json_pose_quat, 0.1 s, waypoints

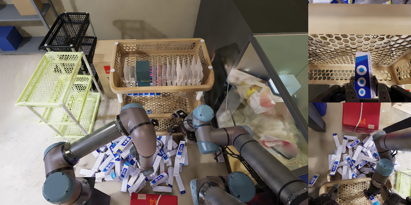R 284 -152 118, 12 25 -96, 0 97 25, 88. L 549 15 -176, 88 0 -48, -2 100 -2, 40. Camera -114 -22 1028, 56 0 -83, -1 -100 -1
{"right": {"position": [0.284, -0.152, 0.118], "rotation": [0.060, 0.006, 0.990, 0.127], "gripper": 0.088}, "left": {"position": [0.549, 0.015, -0.176], "rotation": [0.512, -0.013, 0.859, -0.006], "gripper": 0.040}}

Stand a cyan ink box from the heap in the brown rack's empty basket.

{"right": {"rotation": [0.058, 0.006, 0.991, 0.124]}, "left": {"position": [0.579, 0.014, -0.191], "rotation": [0.474, -0.013, 0.880, -0.004], "gripper": 0.000}}
